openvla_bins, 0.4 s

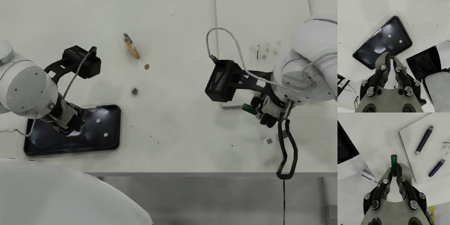R 173 1 876, -12 31 94, 38 -86 34, 11. L -177 24 926, 26 32 91, 80 46 -39, 7. Camera 860, -17 -46 -87

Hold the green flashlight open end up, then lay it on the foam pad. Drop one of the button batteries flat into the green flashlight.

95 124 123 155 86 153 0 127 107 89 128 128 128 0
